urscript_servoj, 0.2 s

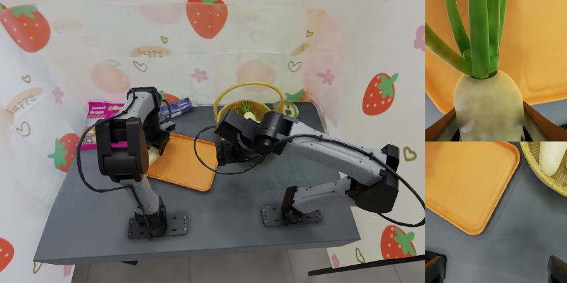R joints 61 65 68 -70 10 53, 143 -30 206, 33 25 -91, 14 -97 -21, 80. L joints -2 99 72 -75 -5 29, 258 232 84, -20 9 -98, -52 -85 3, 42. Camera -200 43 841, 53 -3 -85, -9 -100 -2
servoj([1.0675, 1.1403, 1.1891, -1.2227, 0.1684, 0.9296]) # right
rq_move(48) # right
servoj([-0.0400, 1.7198, 1.2566, -1.3058, -0.0787, 0.5007]) # left
rq_move(147) # left

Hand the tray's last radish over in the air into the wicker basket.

rq_move(46) # right
servoj([-0.0408, 1.7099, 1.2636, -1.3161, -0.0791, 0.4947]) # left
rq_move(255) # left
